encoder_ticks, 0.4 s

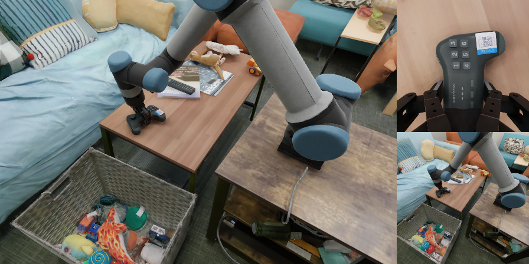R joints -175 -43 100 -143 -101 111, 595 139 21, -6 -20 -98, -97 26 0, 53. Camera 37 680 725, 33 -62 -71, -84 -54 7
58,1563,3186,419,895,3306,53

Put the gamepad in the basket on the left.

59,1528,3189,452,896,3304,14
